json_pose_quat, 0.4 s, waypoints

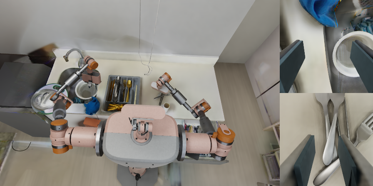R 537 -156 58, 35 -15 -93, -42 -91 -1, 24. L 496 405 130, -17 6 -98, 14 99 4, 51. Camera -189 10 1293, 49 1 -87, 5 -100 2
{"right": {"position": [0.537, -0.156, 0.058], "rotation": [0.037, 0.959, -0.210, 0.188], "gripper": 0.024}, "left": {"position": [0.496, 0.405, 0.130], "rotation": [0.086, -0.067, -0.994, -0.026], "gripper": 0.051}}

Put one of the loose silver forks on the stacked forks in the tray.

{"right": {"position": [0.536, -0.156, 0.041], "rotation": [0.039, 0.958, -0.214, 0.188], "gripper": 0.025}, "left": {"rotation": [0.085, -0.067, -0.994, -0.026], "gripper": 0.050}}
